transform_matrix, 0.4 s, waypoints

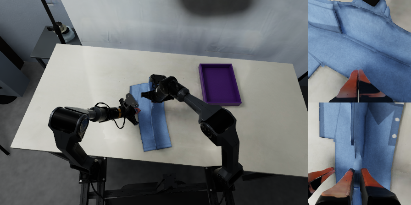R 345 34 103, 16 26 -95, 11 -96 -24, 11. L 308 117 38, 41 -57 -71, -81 -59 1, 0. Camera -104 21 952, 46 1 -89, 7 -100 2
right matrix: 0.980 0.110 0.164 0.345 0.064 -0.964 0.260 0.034 0.187 -0.244 -0.952 0.103; gripper: 0.011
left matrix: 0.421 -0.807 0.415 0.308 -0.568 -0.591 -0.573 0.117 0.708 0.006 -0.707 0.038; gripper: 0.000

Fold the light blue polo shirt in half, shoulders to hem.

right matrix: 0.980 0.111 0.164 0.345 0.065 -0.964 0.259 0.034 0.187 -0.243 -0.952 0.103; gripper: 0.000
left matrix: 0.421 -0.807 0.415 0.309 -0.568 -0.591 -0.573 0.105 0.708 0.006 -0.707 0.026
